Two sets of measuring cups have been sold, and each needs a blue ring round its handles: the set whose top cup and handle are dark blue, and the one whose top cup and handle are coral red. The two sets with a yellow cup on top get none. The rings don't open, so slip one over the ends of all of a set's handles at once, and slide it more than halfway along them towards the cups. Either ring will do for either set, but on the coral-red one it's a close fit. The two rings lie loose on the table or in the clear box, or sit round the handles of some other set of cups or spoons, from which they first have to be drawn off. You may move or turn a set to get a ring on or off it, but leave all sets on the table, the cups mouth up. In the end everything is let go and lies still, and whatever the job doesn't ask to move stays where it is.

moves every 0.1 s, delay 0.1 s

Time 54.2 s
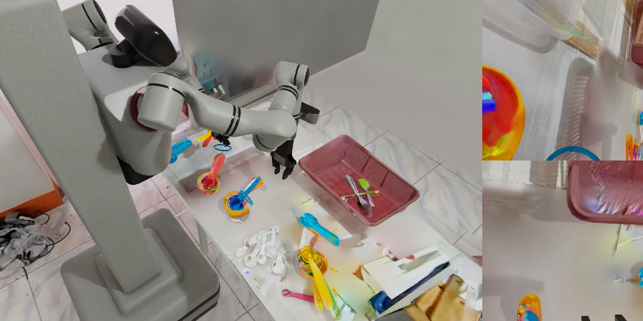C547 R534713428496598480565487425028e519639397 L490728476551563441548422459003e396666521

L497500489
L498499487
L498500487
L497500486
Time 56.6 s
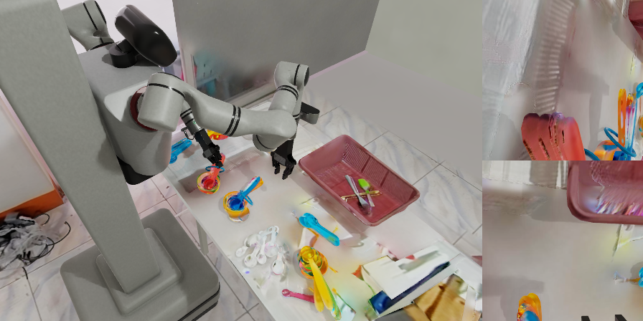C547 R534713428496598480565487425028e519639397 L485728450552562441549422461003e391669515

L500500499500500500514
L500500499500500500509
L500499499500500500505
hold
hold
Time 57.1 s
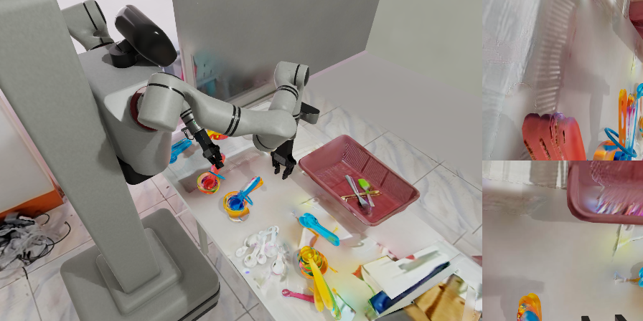C547 R534713428496598480565487425028e519639397 L485728450552562441550422461011e391669515

hold
L498495505
L496491511
L489481521500500500508
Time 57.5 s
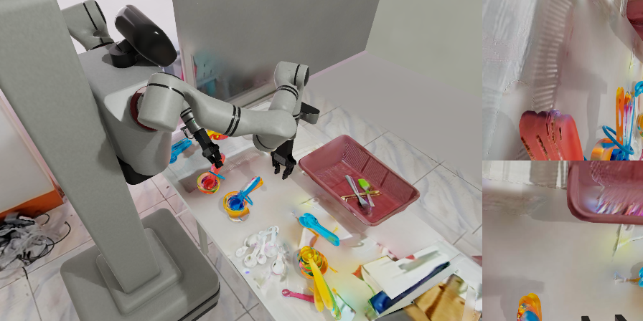C547 R534713428496598480565487425028e519639397 L484727451551562441549422461011e390668517

L481472526500500500508
L477467530501499501514
L475467530501499501510
L485482518501500500506
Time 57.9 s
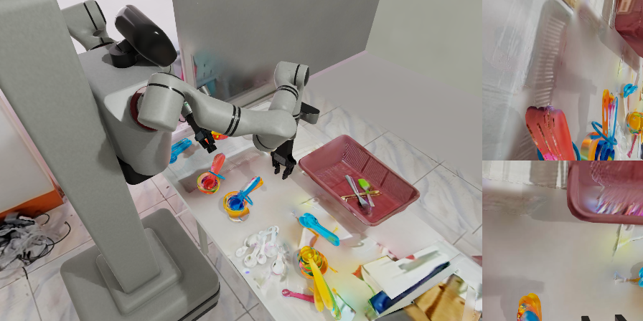C547 R534713428496598480565487425028e519639397 L477714460552562441549422462024e383663524

L495497507
hold
hold
hold
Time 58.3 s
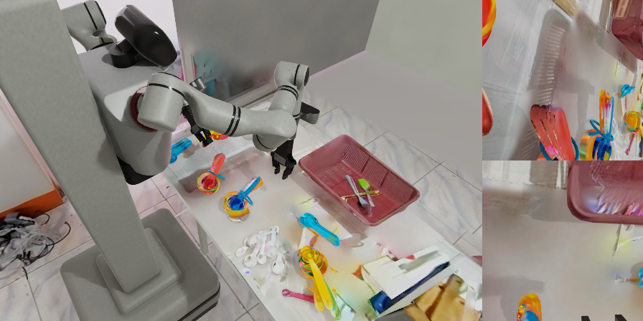C547 R534713428496598480565487425028e519639397 L474712463551562441550422461027e380661527

hold
hold
hold
hold
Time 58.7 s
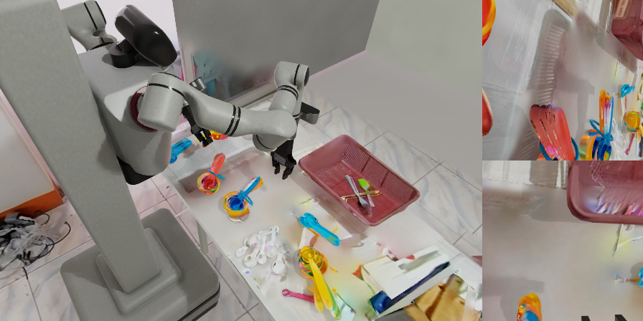C547 R534713428496598480565487425028e519639397 L474712463551562441550422461027e380661527

hold
hold
hold
hold
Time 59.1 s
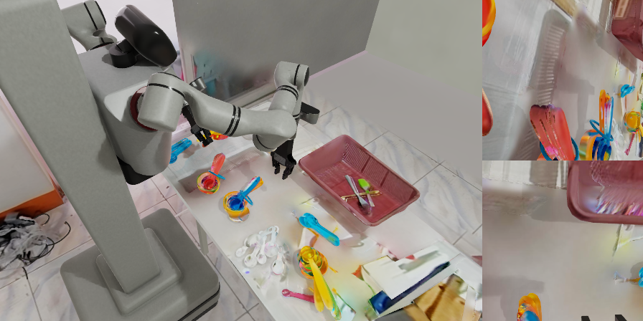C547 R534713428496598480565487425028e519639397 L474712463551562441550422461027e380660527

hold
hold
hold
hold
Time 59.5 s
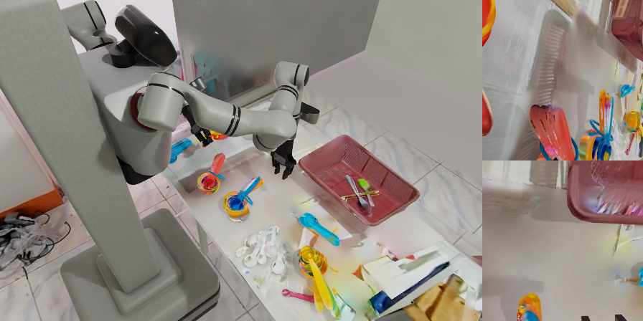C547 R534713428496598480565487425028e519639397 L474712463551562441550422461027e380660527

done
